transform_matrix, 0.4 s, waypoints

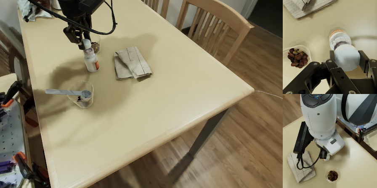R 445 139 128, 0 0 -100, -71 -71 0, 44. Camera 362 -431 495, 31 54 -78, 87 -50 0
matrix: 0.708 -0.707 -0.001 0.445 -0.707 -0.708 -0.004 0.139 0.002 0.004 -1.000 0.128; gripper: 0.044

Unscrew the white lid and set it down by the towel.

matrix: 0.314 -0.950 0.000 0.475 -0.950 -0.314 -0.005 0.029 0.004 0.002 -1.000 0.112; gripper: 0.003
